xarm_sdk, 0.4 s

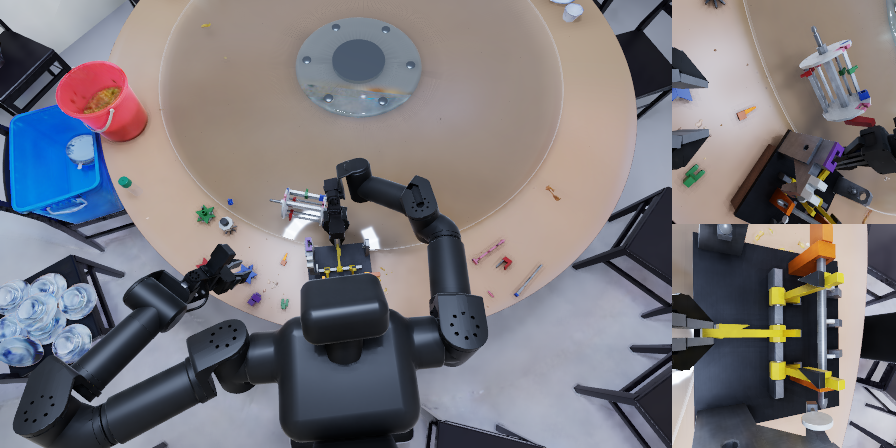R 348 -11 108, -49 0 -87, 0 100 0, 8. L 255 289 219, 36 -44 -82, -77 -64 0, 37. Camera 10 4 1258, 33 -1 -94, -9 -100 -2
right.set_servo_cartesian([348.3, -11.1, 108.2, -179.7, -29.1, 179.7])
right.set_gripper_position(63)
left.set_servo_cartesian([254.5, 289.4, 219.3, 179.9, -35.0, -50.3])
left.set_gripper_position(294)

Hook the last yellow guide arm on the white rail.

right.set_servo_cartesian([341.8, -10.4, 120.3, -179.9, -20.5, 180.1])
right.set_gripper_position(30)
left.set_servo_cartesian([254.5, 289.7, 219.1, 179.8, -35.0, -50.2])
left.set_gripper_position(302)
